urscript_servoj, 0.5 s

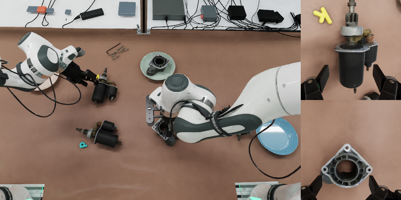R joints 20 16 33 -131 -16 143 -27, 319 -104 92, 0 0 -100, 100 2 0, 88. L joints -3 23 -17 -124 -44 147 29, 533 255 88, -1 -50 -86, -18 -85 50, 76. Camera -2 -4 951, 46 -3 -89, -1 -100 3
servoj([0.3460, 0.2878, 0.5676, -2.2894, -0.2816, 2.5022, -0.4672]) # right
rq_move(2) # right
servoj([-0.0487, 0.4056, -0.2896, -2.1613, -0.7752, 2.5606, 0.5116]) # left
rq_move(36) # left

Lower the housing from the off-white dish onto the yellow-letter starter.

servoj([0.3777, 0.3869, 0.5218, -2.2666, -0.3600, 2.5558, -0.3821]) # right
rq_move(0) # right
servoj([-0.0932, 0.5449, -0.3112, -2.1051, -0.8135, 2.6651, 0.5394]) # left
rq_move(55) # left
